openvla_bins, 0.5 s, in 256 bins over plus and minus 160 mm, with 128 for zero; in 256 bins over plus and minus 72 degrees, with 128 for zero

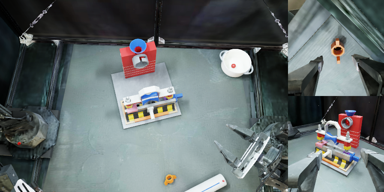R 242 119 728, -77 -61 19, 64 -73 24, 59. L -340 353 823, 0 36 93, -68 -68 26, 44. Camera 943, 0 -36 -93

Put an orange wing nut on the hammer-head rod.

128 128 128 128 128 128 255 127 132 142 128 128 128 193
